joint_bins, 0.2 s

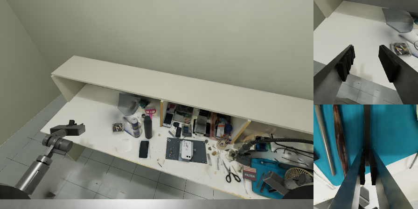R joints 71 -62 -57 -64 27 60 21, 280 -725 42, 6 -6 -100, -69 -72 0, 7. L joints 83 81 -94 -81 13 44 -19, 635 537 248, 74 2 -67, 1 -100 -1, 37. Torso joints 340. Base. Camera 62 -1 1114, 66 0 -75, 0 -100 0

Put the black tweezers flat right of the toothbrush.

129 128 127 131 128 126 127 10 128 128 128 128 128 128 128 97 128 128 128 128
